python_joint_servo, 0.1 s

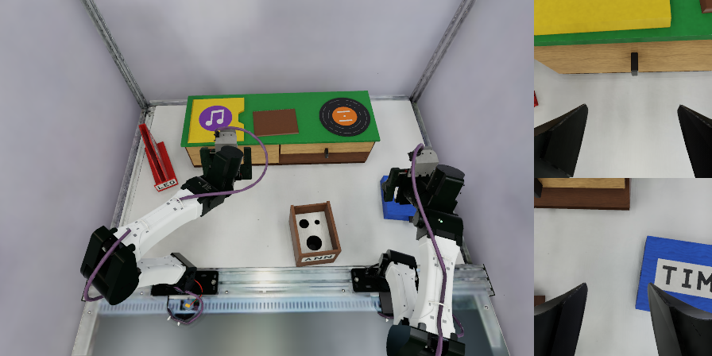R joints -19 34 40 -38 -21 -9, 229 -322 196, 86 9 -51, 7 -100 -6, 61. L joints -38 69 47 -11 -35 -18, 325 165 175, 89 2 -46, 1 -100 -4, 91. Camera -178 35 956, 50 1 -87, -1 -100 -2
right.servo_j([-0.328, 0.592, 0.704, -0.660, -0.373, -0.155])
right.gripper.move(0.061)
left.servo_j([-0.660, 1.211, 0.825, -0.195, -0.612, -0.309])
left.gripper.move(0.091)

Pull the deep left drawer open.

right.servo_j([-0.381, 0.613, 0.739, -0.767, -0.369, -0.502])
right.gripper.move(0.060)
left.servo_j([-0.664, 1.203, 0.846, -0.171, -0.626, -0.293])
